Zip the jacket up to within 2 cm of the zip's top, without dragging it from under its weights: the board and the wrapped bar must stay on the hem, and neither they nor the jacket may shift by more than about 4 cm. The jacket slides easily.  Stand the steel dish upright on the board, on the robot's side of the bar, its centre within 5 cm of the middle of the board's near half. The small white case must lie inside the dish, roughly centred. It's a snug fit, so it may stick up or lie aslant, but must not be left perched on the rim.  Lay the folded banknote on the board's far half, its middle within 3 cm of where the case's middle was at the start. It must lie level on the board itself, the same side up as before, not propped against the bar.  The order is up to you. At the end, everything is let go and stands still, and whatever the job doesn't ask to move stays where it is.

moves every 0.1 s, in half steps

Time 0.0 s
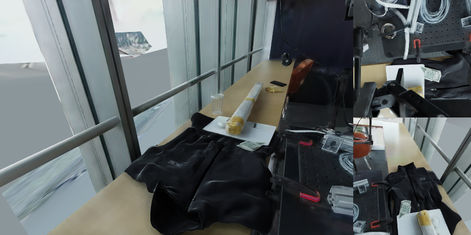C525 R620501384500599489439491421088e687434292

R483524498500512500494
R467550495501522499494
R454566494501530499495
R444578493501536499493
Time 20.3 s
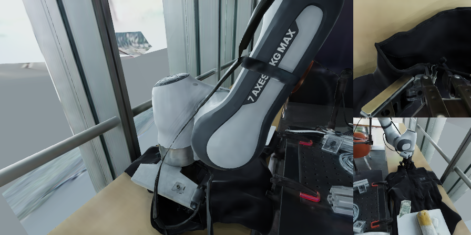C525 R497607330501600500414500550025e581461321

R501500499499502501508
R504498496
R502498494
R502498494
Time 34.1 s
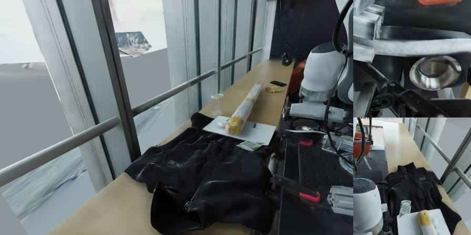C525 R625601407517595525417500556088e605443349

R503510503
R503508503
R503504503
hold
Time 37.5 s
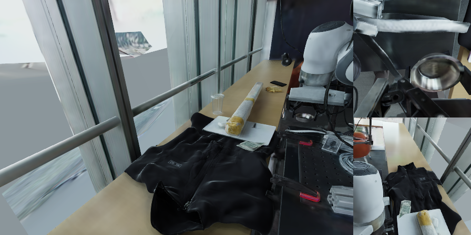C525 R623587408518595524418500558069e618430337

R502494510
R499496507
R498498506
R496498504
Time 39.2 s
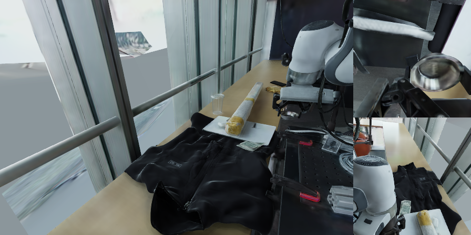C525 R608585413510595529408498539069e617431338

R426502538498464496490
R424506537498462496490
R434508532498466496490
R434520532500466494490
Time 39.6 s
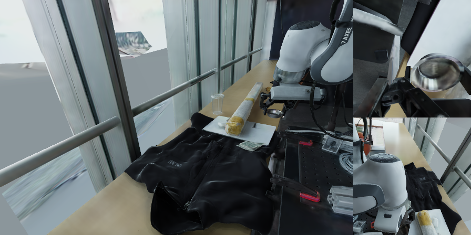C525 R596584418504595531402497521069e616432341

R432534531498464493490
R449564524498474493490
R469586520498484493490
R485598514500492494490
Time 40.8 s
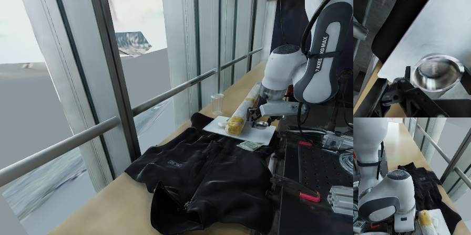C525 R587600422502595532400500504069e602446351

R500548494497508500490
R500550494497508500490
R500544494497508500490
R501540493497508500490
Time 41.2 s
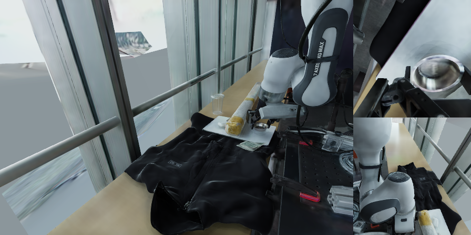C525 R587603423502595532400501504069e600448352

R501534493499508501490
R500530492497508503490
R500530492497508500490
R502528491497508500490
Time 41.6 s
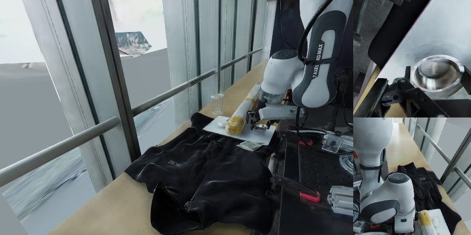C525 R586604422502595532400500505069e600449353

R501526493497506500490
R501518496
R500510500
hold
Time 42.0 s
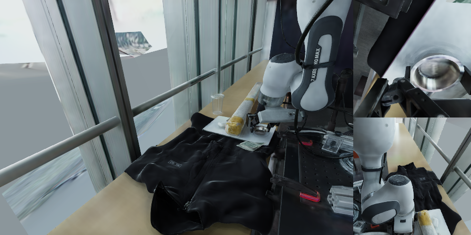C525 R586607422502595531400500507069e598451354

hold
hold
hold
R501500499500500500514
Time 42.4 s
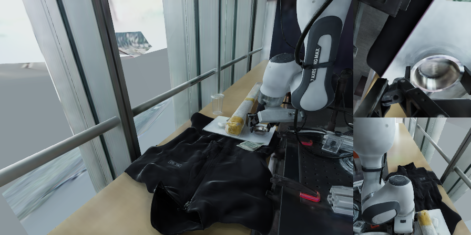C525 R586607422502595531400500508069e599451354

R501500499500500500511
R501500499500500500511
hold
hold
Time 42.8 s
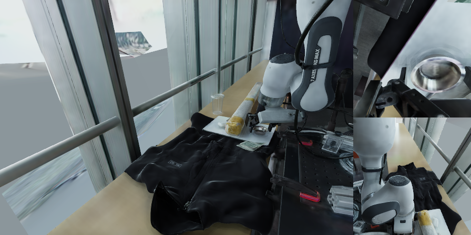C525 R587607422502595531400500508080e599451354

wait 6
R501452499
R501406499
R494366500
R493340493
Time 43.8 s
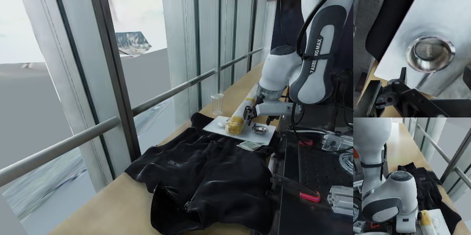C525 R585600425502594533400498509080e602447352

R476362494488482495500
R462394498480466493500
R450436511475458492500
R441466533477456493500
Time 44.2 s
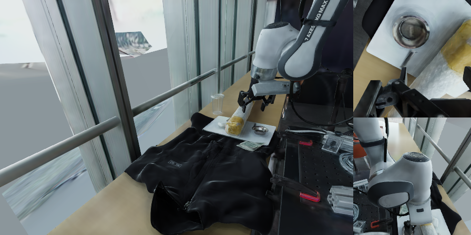C525 R577583427499597526400500497080e618435350

R448488534481462491500
R441502536481462491494
R433512537480460490494
R438516536481464491495
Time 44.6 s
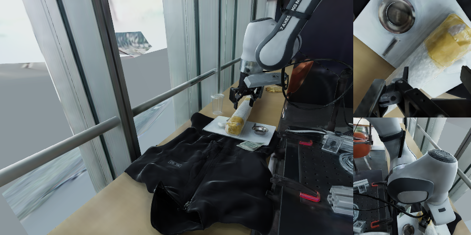C525 R568580432497598518402501480074e620437355

R433518542481464491500
R436518542481464491500
R439518542481466491500
R455516532487474494500
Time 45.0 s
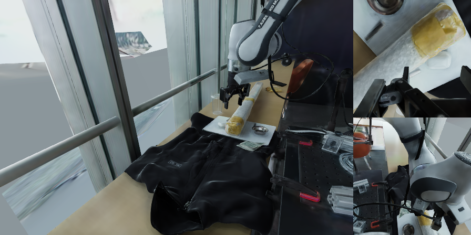C525 R558581438498599510406501465074e617442360

R462516528487478494500
R469514520487480494500
R470512519487480497500
R473508519488482495500
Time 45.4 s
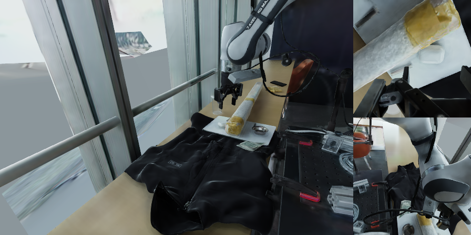C525 R553582441498600506409501458074e614446364

R478508515490484496500
R481508512490486496500
R484508509490486496500
R484508509490486496500
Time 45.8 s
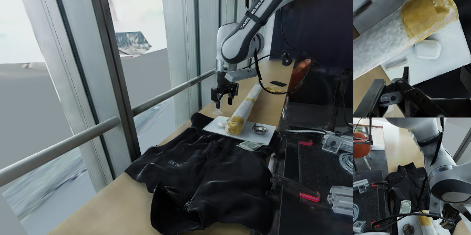C525 R550582443499600503412501453074e613448367

R485508508490486496500
R489508506493490496500
R495506503494492498500
R500506500494494498500
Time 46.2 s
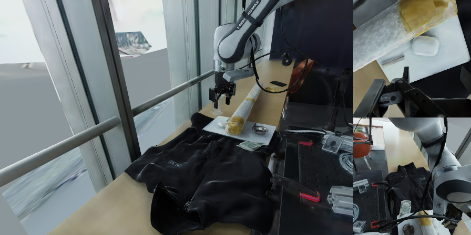C525 R548582444499600502413500451074e612450368

R503506497494494498500
R503504497494494498500
R504504496494494498500
R503504497496496499500
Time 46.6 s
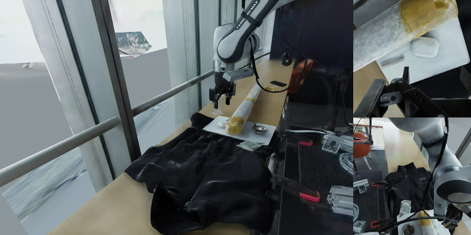C525 R548583444500600501414500450074e612451368

hold
hold
hold
hold
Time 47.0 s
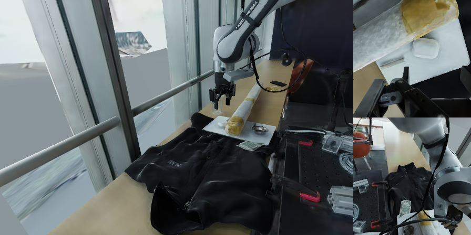C525 R549583444500600500414500449074e612452369

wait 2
R499516504488500492494
R498532509475500483494
R491548516465500479495
R485562526462500477500
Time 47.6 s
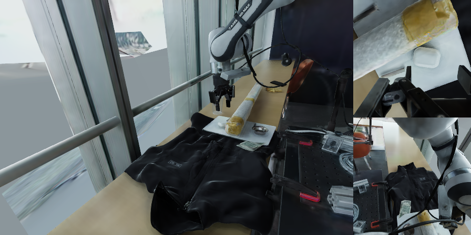C525 R550585443509599486414500449067e610458372

R485574526468500482500
R486580525475500486500
R490580515487500491500
R493568507494500495500
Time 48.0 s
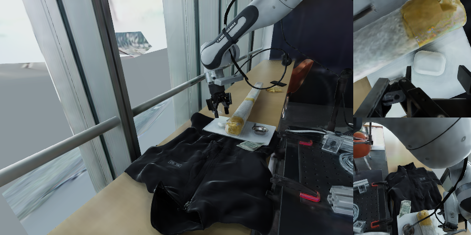C525 R549596444515595473414499448067e605473380

R496552504
R497530503
R497520503
R499516501
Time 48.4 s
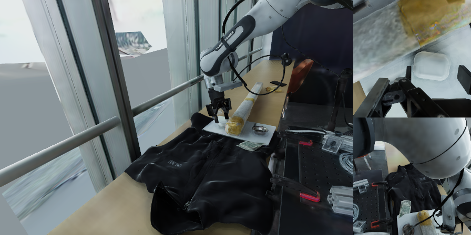C525 R550602443516595472414499448067e604478381

R499516501
R499516501
R499520501
R499522501
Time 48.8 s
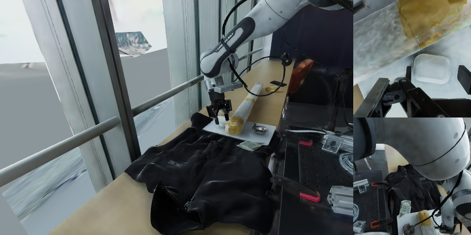C525 R550603442516594471414499448067e604479381

R499524501
R497520503507500501500
R498516506507500501500
R498510506507500501500
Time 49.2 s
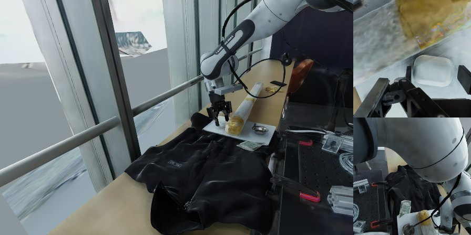C525 R550605442516594471414499448067e604480381

R498508506507500501500
R498506506506500500500
R499506504
R500506503
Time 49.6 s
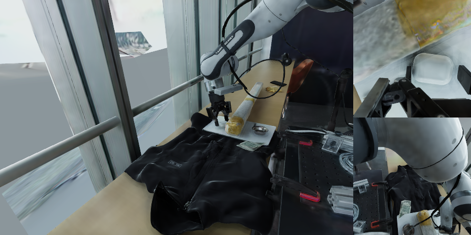C525 R550606443516595472414499448067e604480381

R501506501
R504504501
R504500501
hold
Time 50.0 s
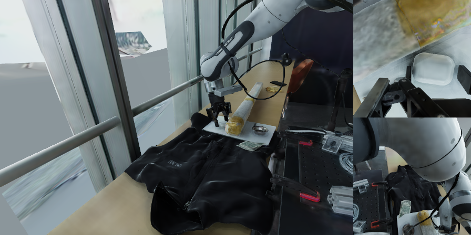C525 R550607443516595473415500448067e603480381

hold
hold
hold
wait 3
R500498497500500500460
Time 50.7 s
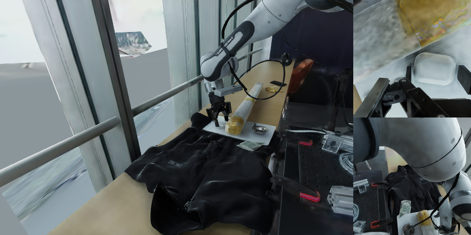C525 R550607443516595473414500448066e603480381

R500498497500500500460
R500498497500500500460
R500498497500500500465
R501498499500500500466
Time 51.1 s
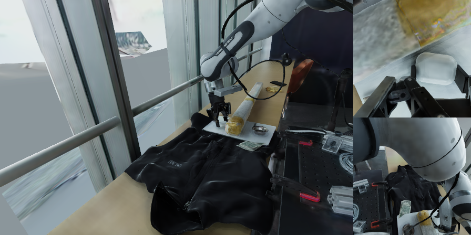C525 R550607443516595473414500448056e603480381

R501498499500500500466
hold
hold
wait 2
R496470507
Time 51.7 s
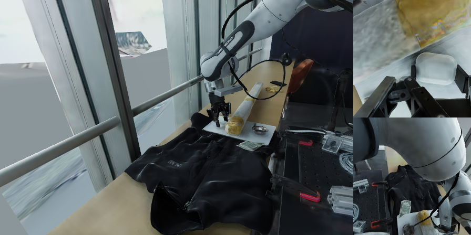C525 R550606443516595473414500448056e603479381

R490444515
R490412515
R492388509
R516382488500500494490
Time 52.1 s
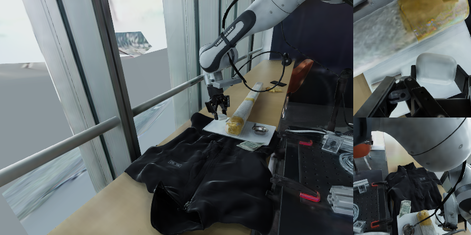C525 R548595445515596475414500448056e604474379

R539384468501500490490
R569420449502500486490
R588454437505500483490
R596480438506500481490
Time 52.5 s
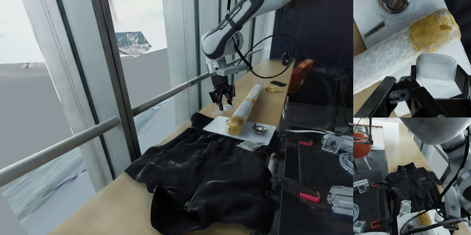C525 R555583440520595476414505449056e607461373

R599496443509498481490
R599500446512498481490
R592498451512496481490
R591494452513496482490
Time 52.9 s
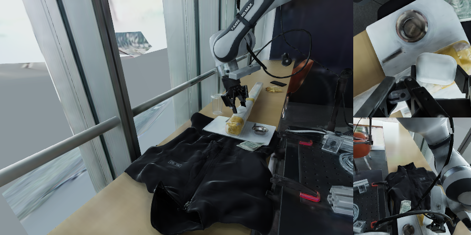C525 R568584432528594479414514450056e609452367

R587492454513496482490
R581492460513496482490
R559492472512494487490
R546502482511494488490
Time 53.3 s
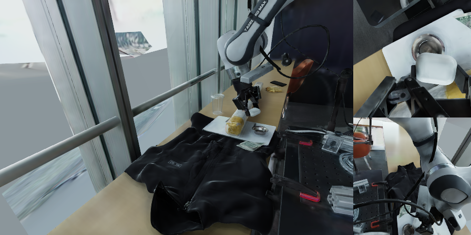C525 R579584425534592482415522451056e611446362

R533510490511494488490
R528516496511496488490
R523518501511496488490
R517514505509494490490
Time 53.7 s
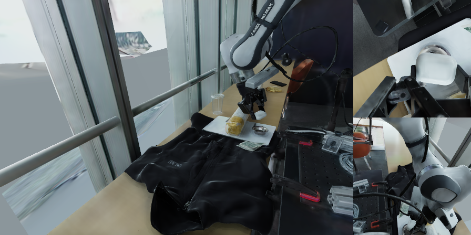C525 R584587421539591485417528452056e611445360

R513512509508494491490
R511510512508494491490
R509510514509494492490
R509512514509494492490
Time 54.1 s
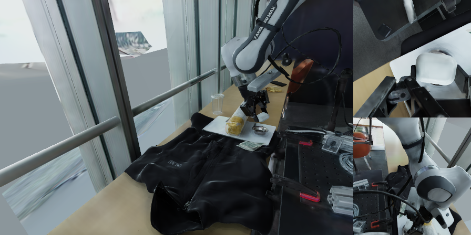C525 R587589419541590487417531453056e610445359

R508510515507494493490
R504506517505494494490
R500504521504494496490
R497502524505494497490
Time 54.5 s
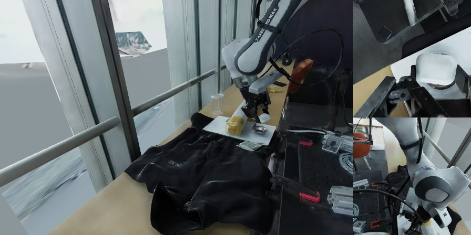C525 R588590418542590487418532453056e610445359

R496502523505494497490
R496502523505494497490
R494502519504496496490
R495502514
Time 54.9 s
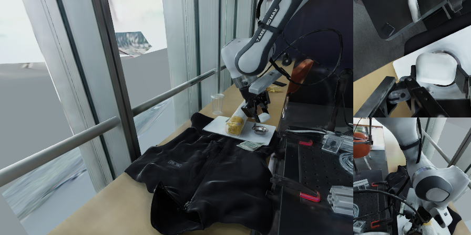C525 R588589420543590490419533452056e609445359

R495504512
R498504509
R499504504
R500502503
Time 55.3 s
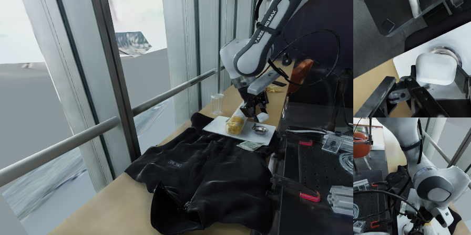C525 R587590421544590491419534452056e609446359

hold
hold
R503496497
R501496496
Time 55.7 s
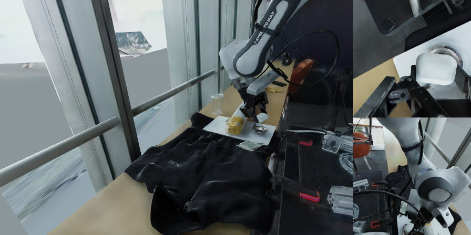C525 R587590422544589491420535452056e608446359

R501496496
R500498497
hold
R501512499
R501524499
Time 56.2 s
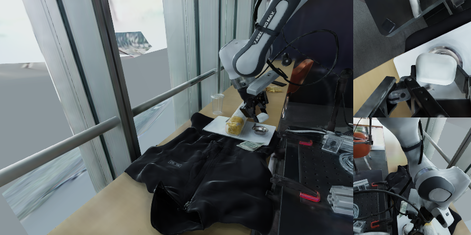C525 R587590421545589490420535452056e608447359

R503532500
R500532500
R497532503
R493530507
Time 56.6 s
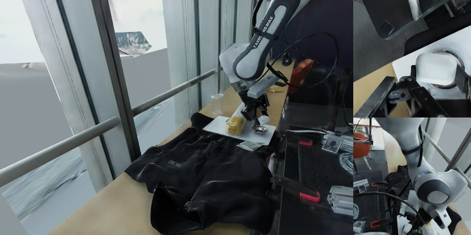C525 R589593421546588489420536451056e607448360

R492530506
R491524508503500505490
R492526506503500505490
R492526506
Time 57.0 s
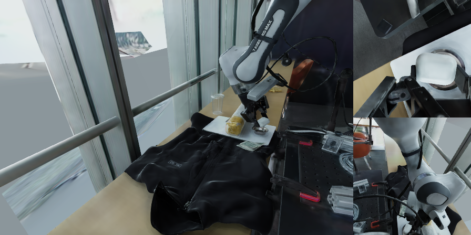C525 R589595421546588490420536451056e606449361

R492526506
R492522506
R492518506
R492514506
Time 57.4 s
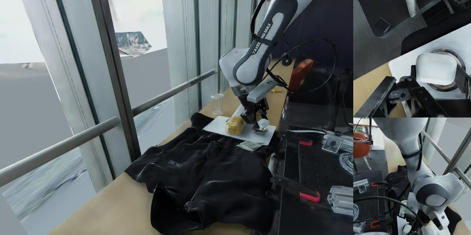C525 R588597421546588490420536451056e605450362

R492512506
R493510505
R494506500
R497504497
